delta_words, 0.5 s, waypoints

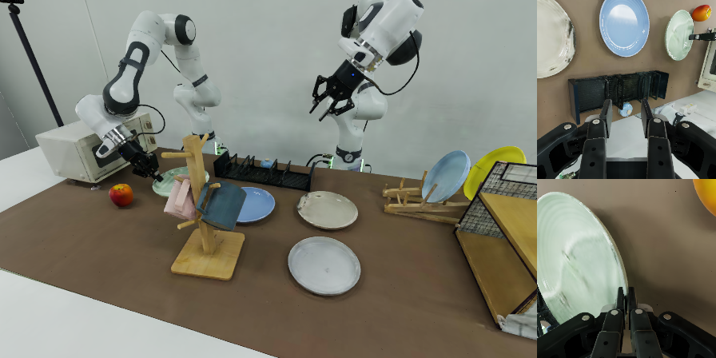R -410 474 808, 61 79 -12, -76 62 20, 5. L 149 215 761, -56 82 12, -80 -57 19, 34. Camera 529, 0 51 86, 100 0 0

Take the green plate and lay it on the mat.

R left 2 down 29 near 9 tipnear 2 tipleft 1 close 5 L right 17 down 4 away 4 tipright 2 close 1
